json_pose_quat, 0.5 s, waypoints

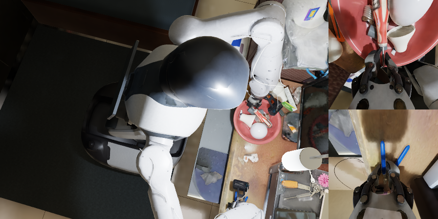R 406 -312 20, 1 10 -100, 100 4 1, 12. L 379 173 75, 14 -14 -98, -51 -86 5, 8. Camera 51 -291 1393, -7 24 -97, 97 26 0
{"right": {"position": [0.406, -0.312, 0.020], "rotation": [0.031, -0.693, -0.720, -0.038], "gripper": 0.012}, "left": {"position": [0.379, 0.173, 0.075], "rotation": [0.050, 0.961, -0.259, 0.085], "gripper": 0.008}}

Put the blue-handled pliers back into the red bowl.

{"right": {"position": [0.405, -0.314, 0.018], "rotation": [0.031, -0.694, -0.719, -0.032], "gripper": 0.000}, "left": {"position": [0.381, 0.174, 0.075], "rotation": [0.050, 0.961, -0.259, 0.087], "gripper": 0.020}}
